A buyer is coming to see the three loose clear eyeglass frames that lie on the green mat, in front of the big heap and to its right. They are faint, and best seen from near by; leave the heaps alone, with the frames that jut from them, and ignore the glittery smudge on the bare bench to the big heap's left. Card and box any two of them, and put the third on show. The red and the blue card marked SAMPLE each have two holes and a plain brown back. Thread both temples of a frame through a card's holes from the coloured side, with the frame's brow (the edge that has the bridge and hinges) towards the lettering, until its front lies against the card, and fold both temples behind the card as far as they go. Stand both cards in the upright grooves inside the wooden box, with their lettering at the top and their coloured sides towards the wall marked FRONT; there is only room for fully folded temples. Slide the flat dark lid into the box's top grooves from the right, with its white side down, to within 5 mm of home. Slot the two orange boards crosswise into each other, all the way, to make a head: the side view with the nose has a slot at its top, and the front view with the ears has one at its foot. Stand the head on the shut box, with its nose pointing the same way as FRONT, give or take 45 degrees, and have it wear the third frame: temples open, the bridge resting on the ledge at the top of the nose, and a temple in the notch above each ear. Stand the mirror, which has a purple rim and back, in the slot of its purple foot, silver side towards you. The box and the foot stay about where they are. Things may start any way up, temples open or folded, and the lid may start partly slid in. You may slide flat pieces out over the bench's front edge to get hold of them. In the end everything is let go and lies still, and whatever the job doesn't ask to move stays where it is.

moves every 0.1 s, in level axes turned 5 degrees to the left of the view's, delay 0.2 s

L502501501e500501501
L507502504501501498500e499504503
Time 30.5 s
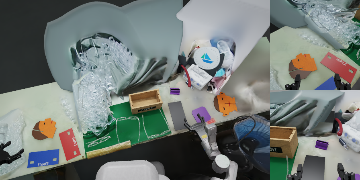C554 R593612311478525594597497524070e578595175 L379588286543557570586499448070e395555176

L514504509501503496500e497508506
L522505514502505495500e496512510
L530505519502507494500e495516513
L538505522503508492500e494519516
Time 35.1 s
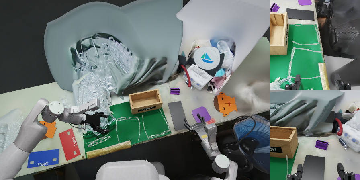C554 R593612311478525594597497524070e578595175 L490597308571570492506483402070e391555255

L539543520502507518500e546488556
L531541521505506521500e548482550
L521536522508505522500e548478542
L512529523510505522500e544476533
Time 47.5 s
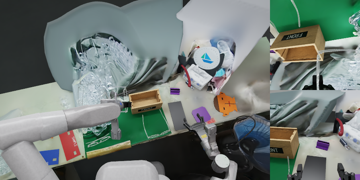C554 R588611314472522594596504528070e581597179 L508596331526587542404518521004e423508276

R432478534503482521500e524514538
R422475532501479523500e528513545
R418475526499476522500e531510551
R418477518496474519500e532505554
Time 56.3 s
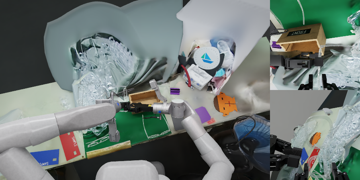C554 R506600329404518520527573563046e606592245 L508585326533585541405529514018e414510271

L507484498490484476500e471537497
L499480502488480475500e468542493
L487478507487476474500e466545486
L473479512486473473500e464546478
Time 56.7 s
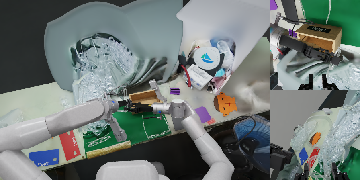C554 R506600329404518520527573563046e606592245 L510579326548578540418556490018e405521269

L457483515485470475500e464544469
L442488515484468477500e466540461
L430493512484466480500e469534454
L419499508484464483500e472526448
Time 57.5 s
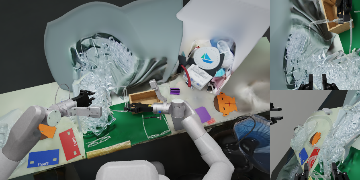C554 R506600329404518520527573563046e606592245 L461570332544568558504563423018e382544238

L429504471488472500500e496482451
L440499469490475502500e500476457
L448500467490478504500e504469462
L458502468490481506500e506468470
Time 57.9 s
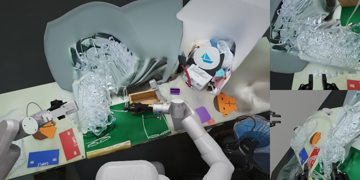C554 R506600329404518520527573563046e606592245 L430571320519579559541548422018e380537217

L469499473491485506500e507472479
L479498478493489505500e507476485
L486498484495492504500e506482489
L492499490498496503500e504490494
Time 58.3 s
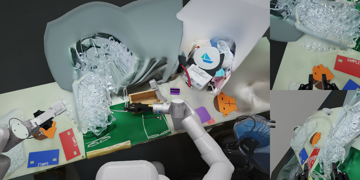C554 R506600329404518520527573563046e606592245 L418570310502585552553543427018e382528208

L497501495e501496497
L499501498
hold
hold
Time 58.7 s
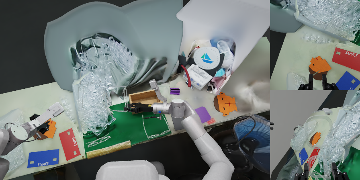C554 R506600329404518520527573563046e606592245 L417570308500586551554543428018e383526206

hold
L502501501e499501504
L509503505500503500500e497505511
L519506511500506499500e495510520
L527509515500508497500e493517528
L533511518501509495500e493526533
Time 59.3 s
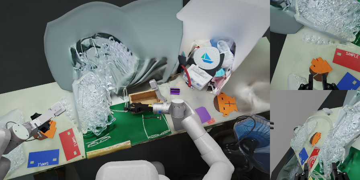C554 R506600329404518520527573563046e606592246 L420571311502586552551544426018e382529210

L538513519502509493500e494535535
L539515518502508490500e497545534
L535517516502505486500e501556528
L528515516503501484500e506566521
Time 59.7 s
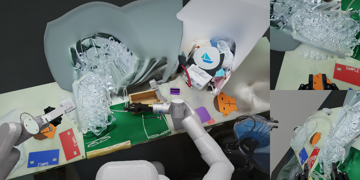C554 R506600329404518520527573563046e606592246 L436576319518583553546541421018e380538221

L511515516503495483500e513586515
L498521515503489479500e522615508
L479532512501481476500e534642497
L458545504499473474500e548665485
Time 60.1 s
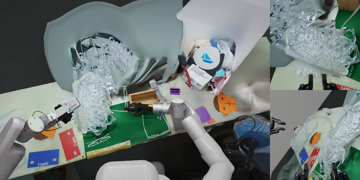C554 R506600329404518520527573563046e606592246 L441581322529578555552535422018e379543220

L438559491496465473500e564683472
L424573474493459473500e580692461
L421586456491455474500e595688455
L433594439489455473500e605667457
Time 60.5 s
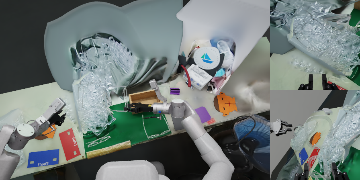C554 R506600329404518520527573563046e606592246 L414597318519576562582522448018e384552202

L443580427487465484500e602626469
L435558421485472498500e599614482
L440551418484475501500e606637490
L446544421484477502500e613666494
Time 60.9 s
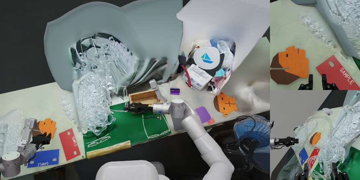C554 R506600329404518520527573563046e606592246 L398619300512578561598499481018e390553185

L455535433486481503500e615697496
L466526449489486503500e615731495
L476519463491491503500e615763486
L487513476493496503500e614792471
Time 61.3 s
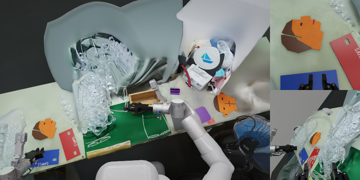C554 R506600329404518520527573563046e606592246 L387627285503584555600498499018e390525186

L496506488496499502500e614813455
L500500497e614821448
L500499498e614821448
L500499498e614821448
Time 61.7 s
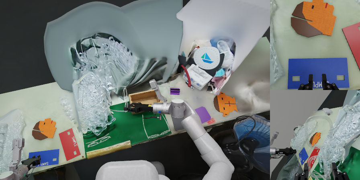C554 R506600329404518520527573563046e606592246 L383630279498587550600500503018e390515193

L500499498e614821448
Le614821447
Le614821447
Le614821447
Le614821447
Le614821447
Le614821447
Le614821447
L500504505500500500520
L500508509500500500520
L500510511500500500514
L500510512
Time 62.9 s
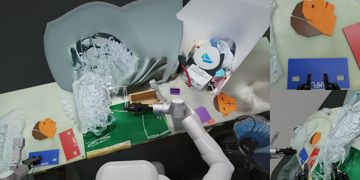C554 R506600329404518520527573563046e606592246 L383632280498587549600500503036e389516195

L500509513
L500506509
L499506509501501500520
L499508511501500500520
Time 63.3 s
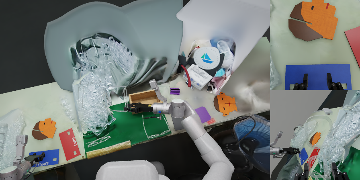C554 R506600329404518520527573563046e606592246 L383636284498587549600501503039e386520199

L500509512501500500513
L500508511
L499507510
L500507509
